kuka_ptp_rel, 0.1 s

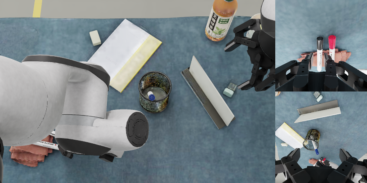R joints 5 -23 -17 -148 23 117 7, 385 -237 263, -2 46 -89, -96 -25 -10, 85. L joints 21 6 -54 -161 64 130 -27, 299 178 51, 21 60 -77, -95 32 0, 25. Camera 20 -17 1004, 38 0 -92, -1 -100 0

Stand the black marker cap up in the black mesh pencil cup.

R: GRIP(84.9)
L: PTP_REL {A1 0.10, A2 1.09, A3 0.84, A4 0.18, A5 1.71, A6 -0.28, A7 -0.82}
L: GRIP(24.6)
